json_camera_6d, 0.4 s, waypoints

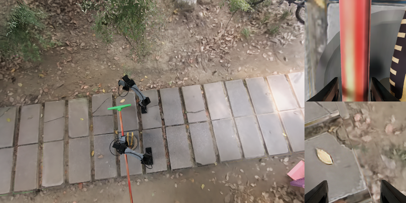R -319 -167 1718, -48 12 87, 22 -94 25, 57. L -315 464 1649, -11 0 99, 98 -16 10, 36. Camera 1891, 0 -26 -97
{"right": {"position": [-0.319, -0.167, 1.718], "rotation": [-0.846, -0.315, -0.430, 0.222, -0.942, 0.253], "gripper": 0.057}, "left": {"position": [-0.315, 0.464, 1.649], "rotation": [-0.162, -0.987, -0.019, 0.981, -0.163, 0.104], "gripper": 0.036}}

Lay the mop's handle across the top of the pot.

{"right": {"position": [-0.319, -0.167, 1.718], "rotation": [-0.845, -0.315, -0.432, 0.222, -0.942, 0.251], "gripper": 0.057}, "left": {"position": [-0.315, 0.465, 1.646], "rotation": [-0.155, -0.988, -0.005, 0.982, -0.154, 0.107], "gripper": 0.037}}
